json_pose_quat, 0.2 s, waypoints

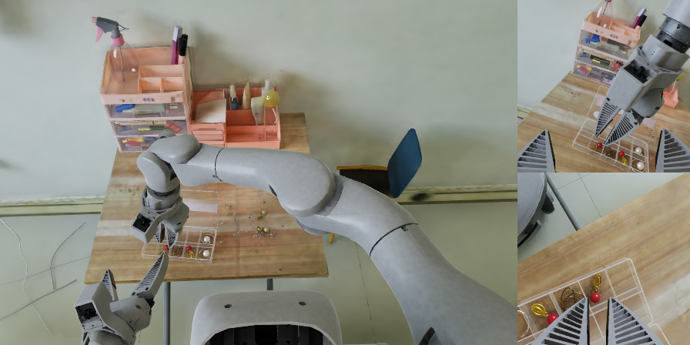R 490 233 42, 8 15 -99, 46 87 17, 20. L 345 257 172, 93 0 -35, 11 -94 31, 119. Camera -123 5 995, 66 -1 -75, -3 -100 -1
{"right": {"position": [0.490, 0.233, 0.042], "rotation": [0.019, 0.241, 0.967, 0.082], "gripper": 0.020}, "left": {"position": [0.345, 0.257, 0.172], "rotation": [0.096, 0.812, 0.137, 0.560], "gripper": 0.119}}

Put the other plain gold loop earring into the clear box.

{"right": {"position": [0.489, 0.226, 0.047], "rotation": [0.019, 0.244, 0.966, 0.081], "gripper": 0.019}}
